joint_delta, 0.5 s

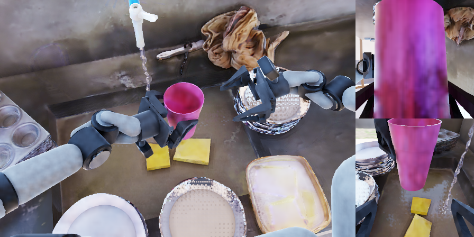R joints -42 69 -64 -90 58 -34 -70, 393 -153 277, -4 98 -21, 100 4 0, 89. L joints -53 56 -78 -118 -129 3 8, 388 -32 289, 36 -87 -35, 92 39 -2, 78. Camera 22 70 906, 49 -12 -86, -24 -97 0

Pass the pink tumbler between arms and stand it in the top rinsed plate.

R500500500500500500500501 L443463453540519532519494
